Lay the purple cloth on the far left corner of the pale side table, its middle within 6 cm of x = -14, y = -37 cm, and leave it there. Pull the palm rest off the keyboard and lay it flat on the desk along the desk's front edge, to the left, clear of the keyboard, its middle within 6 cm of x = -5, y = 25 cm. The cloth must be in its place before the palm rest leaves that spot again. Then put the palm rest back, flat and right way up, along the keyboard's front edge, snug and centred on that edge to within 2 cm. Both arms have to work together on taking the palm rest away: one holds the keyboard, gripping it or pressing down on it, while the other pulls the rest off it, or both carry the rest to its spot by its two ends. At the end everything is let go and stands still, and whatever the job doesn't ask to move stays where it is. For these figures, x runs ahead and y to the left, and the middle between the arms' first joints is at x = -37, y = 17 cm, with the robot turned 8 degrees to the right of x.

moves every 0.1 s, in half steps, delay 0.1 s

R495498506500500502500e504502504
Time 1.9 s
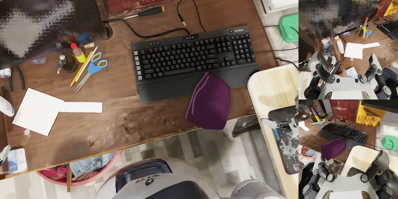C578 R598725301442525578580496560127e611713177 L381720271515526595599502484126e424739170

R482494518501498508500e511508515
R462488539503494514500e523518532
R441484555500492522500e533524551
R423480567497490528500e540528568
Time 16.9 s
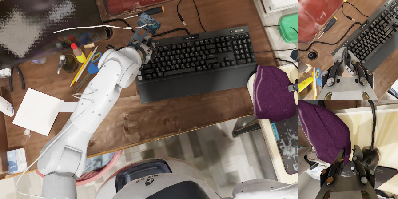C578 R626754320477597508595521524009e631664241 L502740353540569560584499446000e435716255

L504500502
hold
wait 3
R500500500498500500527
R500500500498500500527
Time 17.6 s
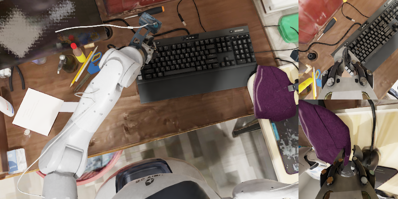C578 R626754320477597508595521524011e631664241 L503740354540569560584499445000e435715255

R500500500500500500521
R498500498500500500506
hold
hold
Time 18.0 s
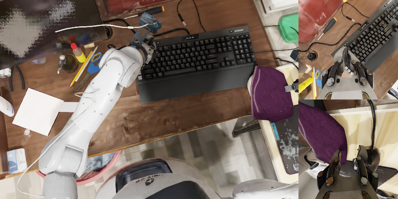C578 R627754320477597507595521524035e631664242 L503740354540569560584499445000e435715255

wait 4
R493456505
R487412511
R464400523511504495522
R441414525517510494522
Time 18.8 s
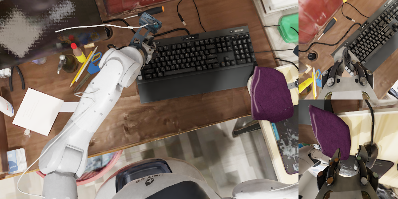C578 R624744321478597508595520522039e630659240 L503740354540569560584499445000e435715255

R422424519517510494536
R420424521515510491525
R449454511509504495515
R480484504
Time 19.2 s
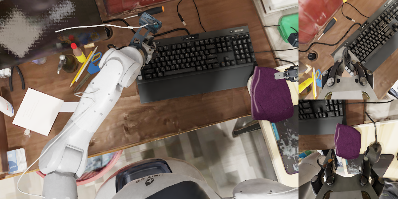C578 R611729325484597520598513516077e627651235 L503740354540569560584499445000e435715255

hold
hold
hold
R498500504502500502500e502502498
R489500509505504509500e504506498
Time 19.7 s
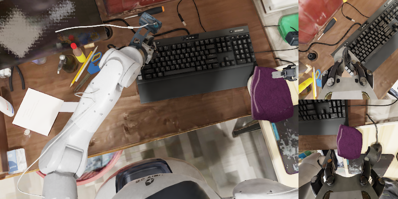C578 R610728325484597520598513516079e627650235 L503740354540569560584499445000e435715255

R474500518508508517500e508512497
R464498525510510523500e510520497
R455494534513512529500e514526497
R448488543519518536500e516530496
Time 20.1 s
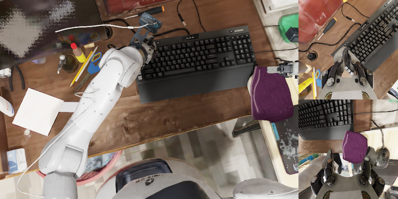C578 R604727330473592528596525512079e628653234 L503740354540569560584499445000e435715255

R445482551520522542500e516536496
R443476555520524546500e518542500
R446470561520530548500e518546502
R450464566517534552500e518550504
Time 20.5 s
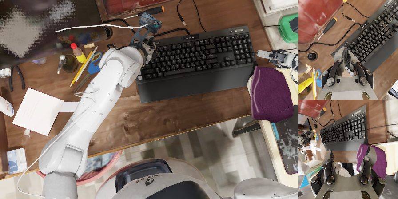C578 R593722341453574548585553501079e632660233 L503740354540569560584499445000e435715255

R458460566515536556500e515554507
R466462567511538555500e513558511
R474468566505540555500e510560517
R476476562499540556500e508560521
